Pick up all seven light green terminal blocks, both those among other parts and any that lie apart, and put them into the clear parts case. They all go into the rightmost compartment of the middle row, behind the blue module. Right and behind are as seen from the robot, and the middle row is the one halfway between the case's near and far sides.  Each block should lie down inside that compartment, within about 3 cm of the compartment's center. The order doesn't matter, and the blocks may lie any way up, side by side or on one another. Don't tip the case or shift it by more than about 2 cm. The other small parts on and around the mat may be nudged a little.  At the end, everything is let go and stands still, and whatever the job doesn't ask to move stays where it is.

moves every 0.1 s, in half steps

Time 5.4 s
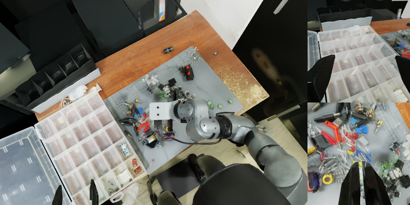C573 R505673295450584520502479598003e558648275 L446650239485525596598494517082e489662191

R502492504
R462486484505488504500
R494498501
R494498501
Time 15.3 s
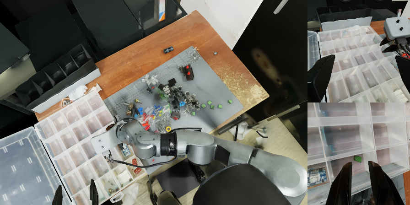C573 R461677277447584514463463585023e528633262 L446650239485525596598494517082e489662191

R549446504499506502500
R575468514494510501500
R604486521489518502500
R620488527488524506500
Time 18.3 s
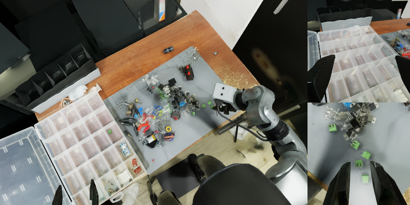C573 R550680302453587514531501595025e592650261 L446650239485525596598494517082e489662191

R501526498
R498528499
R497526500e509496494
R496522499e511492498
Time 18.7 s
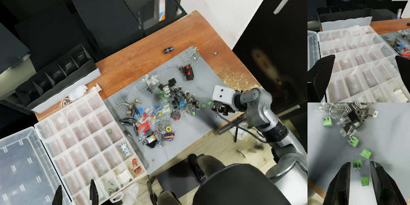C573 R551685302453587514529500596025e593651259 L446650239485525596598494517082e489662191

R495516494
R493512492
R497506498
R497504498
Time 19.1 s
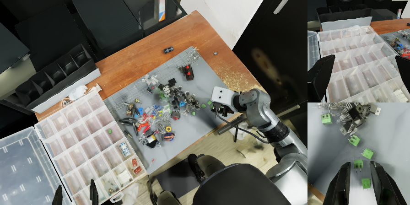C573 R551686302453587514529501596025e594650259 L446650239485525596598494517082e489662191

R495502496499498502482
R495502496499498502482
R495502496499498502491
R497502498
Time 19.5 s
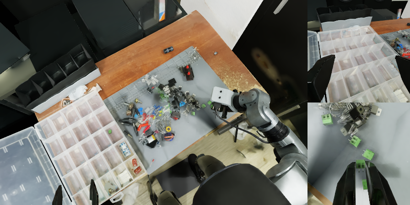C573 R550687302452587514528501596011e594650259 L446650239485525596598494517082e489662191

hold
hold
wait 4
R501488498
R501474498
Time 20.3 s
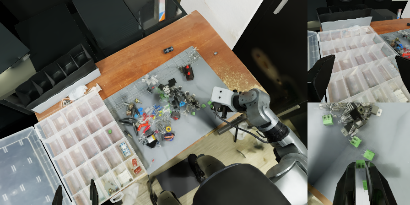C573 R550687302452587513528501596011e594650259 L446650239485525596598494517082e489662191

R488450496503496500490
R476430499507492500490
R440438487509484502490
R412458474507480500490e464480558
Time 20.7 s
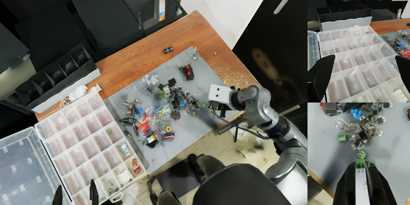C573 R543676300450586512522499598011e591647266 L446650239485525596598494517082e489662191

R384476465510474500490e436490562
R374490455508468499490
R366498452511464498490
R366500455512462497490
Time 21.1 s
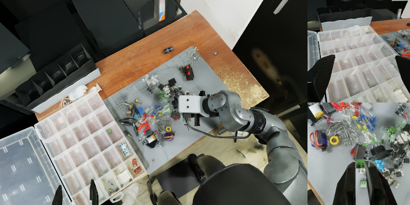C573 R522673293447584505503495600011e578646275 L446650239485525596598494517082e489662191

R368500463515464496490
R366500465517464498490
R367498470518466499490
R364494471517466500490
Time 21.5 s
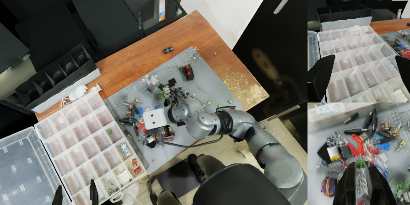C573 R494672283446584498476487596011e555644277 L446650239485525596598494517082e489662191

R374494478516472499490
R381494478514474501490
R394494481512478501490
R403496482509482502490
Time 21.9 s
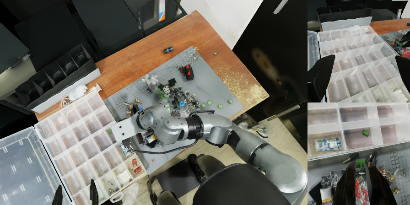C573 R473672278447585496461480590011e539638272 L446650239485525596598494517082e489662191

R420506487506490502490
R434518495503496502490
R454530501
R470536507
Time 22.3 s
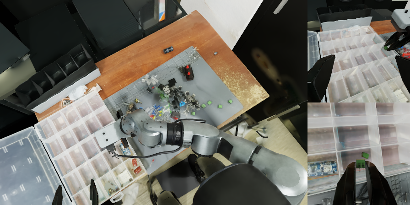C573 R463677275447585494458480589011e530633266 L446650239485525596598494517082e489662191

R482528504
R486518505
R488502503505498504514
R489494504505498504507
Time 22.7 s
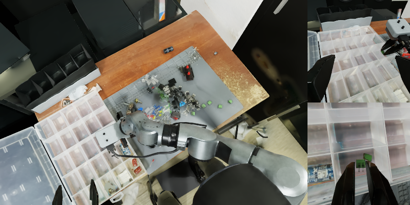C573 R462682276448585494459480589016e528632263 L446650239485525596598494517082e489662191

R490490503505498504500
R492488501505498504500
R492488501
R492488501
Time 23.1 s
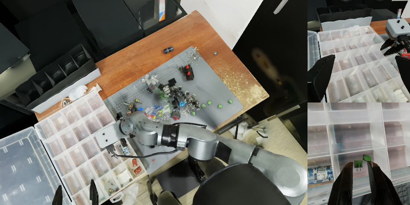C573 R462681276447585495459479589018e528632263 L446650239485525596598494517082e489662191

R494490501
R496494499
R496494499
hold
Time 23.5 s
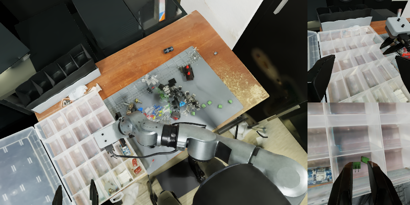C573 R461680276446584496458478588018e527632263 L446650239485525596598494517082e489662191

hold
hold
hold
R503486500
R507472500
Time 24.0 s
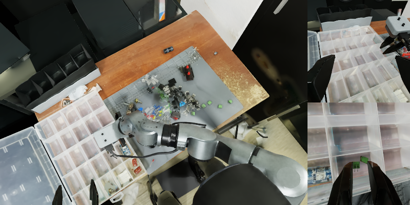C573 R461679276446584495458478588018e528632264 L446650239485525596598494517082e489662191

R520454500500498500506
R535446506498502499506
R568460516498508499500
R591480519496512499500
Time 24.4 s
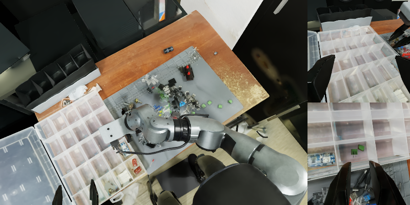C573 R469672278446584496461480590023e536635271 L446650239485525596598494517082e489662191

R621496526493520500500
R632496527492524501500
R642496534490532500500
R642494531489534502500
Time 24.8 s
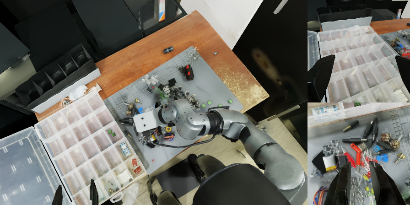C573 R494674284449586499475486596023e555643277 L446650239485525596598494517082e489662191

R642494537489538502500
R644496538488538503500
R643494543489540504500
R644494545489540504500
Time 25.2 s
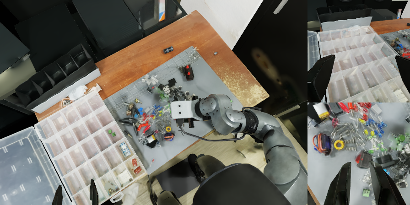C573 R521676291450587505498494600023e577646275 L446650239485525596598494517082e489662191

R636492545492536504500
R631492546492532504500
R616494542495526504500
R607498541496524502500
